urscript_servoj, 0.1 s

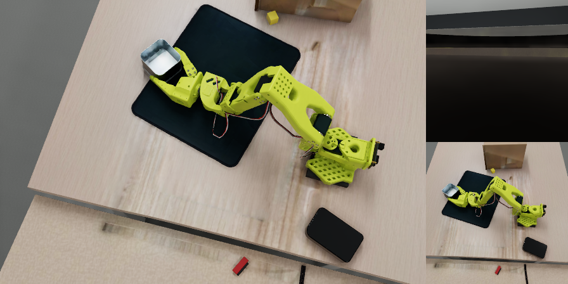R joints 10 52 13 -56 -87, 343 -69 27, 97 -18 -16, 18 98 0, 66. Camera 130 296 825, 9 -30 -95, -96 -27 0
servoj([0.1825, 0.9028, 0.2269, -0.9831, -1.5201])
rq_move(109)

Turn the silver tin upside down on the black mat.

servoj([0.1821, 0.8500, 0.2685, -0.9678, -1.4586])
rq_move(137)
